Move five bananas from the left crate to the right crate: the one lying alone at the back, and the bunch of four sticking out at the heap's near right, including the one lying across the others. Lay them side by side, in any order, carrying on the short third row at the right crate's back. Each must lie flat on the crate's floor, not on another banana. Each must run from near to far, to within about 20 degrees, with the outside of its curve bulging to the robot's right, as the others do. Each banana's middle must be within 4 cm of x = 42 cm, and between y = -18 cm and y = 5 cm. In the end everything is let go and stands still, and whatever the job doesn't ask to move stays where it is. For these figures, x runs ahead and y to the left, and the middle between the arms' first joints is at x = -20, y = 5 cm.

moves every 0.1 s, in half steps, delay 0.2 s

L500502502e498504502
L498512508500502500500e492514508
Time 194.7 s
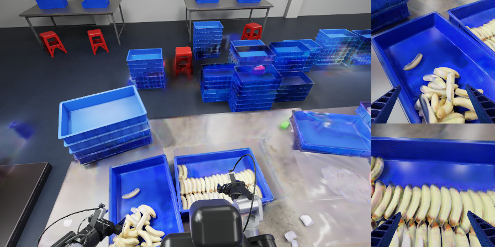C545 R562778396482559578597499524104e580772293 L412747337529556577594498466104e417708224

L495524518502506500500e481530519
L495536528502508498500e472542531
L496546538500510498500e468552540
L500556546498512500500e463558552
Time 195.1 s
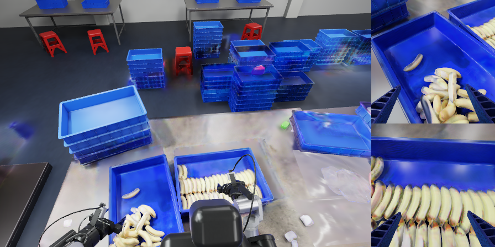C545 R562778396482559578597499524104e580772293 L411751339531556577593499463104e414712227

L503562554498514504500e463560564
L509568563496518506500e464558574
L515570567496520508500e464552584
L515570569493520512500e467544591
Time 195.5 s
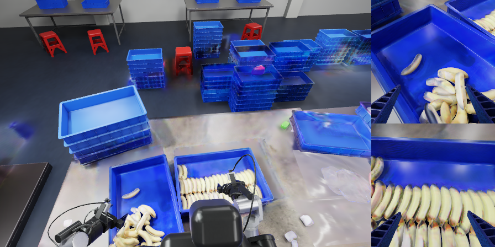C545 R562778396482559578597499524104e580772293 L411763349537558573589500455104e407723238

L515568569491522516500e471536597
L513560569491522520500e475526597
L505552564491520524500e481516595
L499542558491520526500e486506587
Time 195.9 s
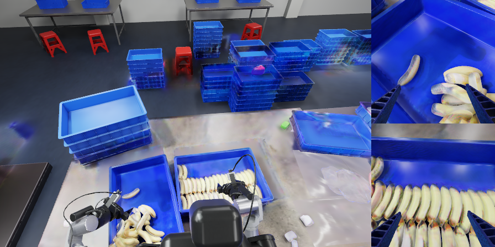C545 R562778396482559578597499524104e580772293 L413777363540566564581506442104e401732256

L493534554491516524500e488498580
L488526545493512524500e493494568
L486518535493510522500e495492554
L489510525495508516500e498492540
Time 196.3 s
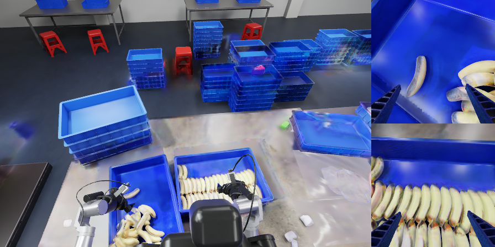C545 R562778396482559578597499524104e580772293 L412786375535576555571516432104e398733273

L491504516498504508500e499494522
L496504504e500498508
hold
hold
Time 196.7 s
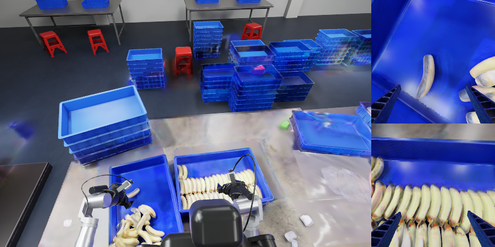C545 R562778396482559578597499524104e580772293 L410787380530580551567521429104e397732280

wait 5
L502506504494500508500
L504510510485498515500
L511516525470496533479
L514526533458494546479
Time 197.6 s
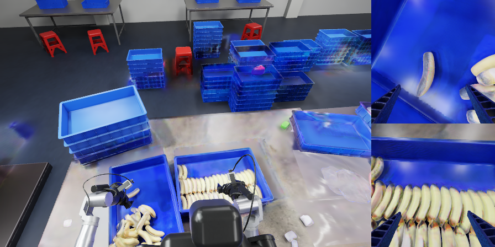C545 R562778396482559578597499524104e580772293 L409789380526584548567520428104e398731285

L522528543451494554469
L524532547445490559480
L516540541456492548481
L505546530468494534490
